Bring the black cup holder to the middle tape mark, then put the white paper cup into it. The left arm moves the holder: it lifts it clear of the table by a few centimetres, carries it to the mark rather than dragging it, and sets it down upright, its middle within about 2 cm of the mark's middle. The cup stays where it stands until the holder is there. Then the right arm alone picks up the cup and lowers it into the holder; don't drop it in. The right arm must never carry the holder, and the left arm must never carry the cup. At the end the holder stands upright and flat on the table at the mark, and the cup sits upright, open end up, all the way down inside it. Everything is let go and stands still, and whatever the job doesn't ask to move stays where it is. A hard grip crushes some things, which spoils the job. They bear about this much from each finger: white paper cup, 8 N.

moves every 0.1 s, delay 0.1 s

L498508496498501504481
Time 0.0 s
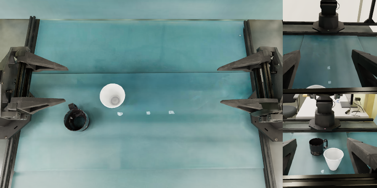C575 R543596283400502500500502600067 L461605282600509499500496400067

L496517491497503507481
L493528485494505514488
L491533480492506518500
L490536479491506523500
L490536479490505526500
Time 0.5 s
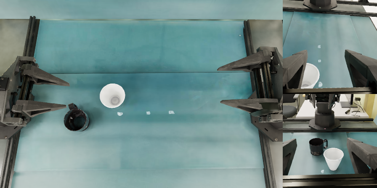C575 R543596283400502500500502600067 L457618276595531491496486401048

L492532480492503527500
L493529481494502527500
L494526482499501527500
L494526484501500527500
L495526485505500527500
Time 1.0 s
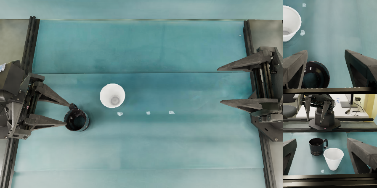C575 R543596283400502500500502600067 L451634268572568485504475403048

L495526486507500526500
L496526486510500524500
L497525487512500523500
L500522489510501518500
L502518492508501513500
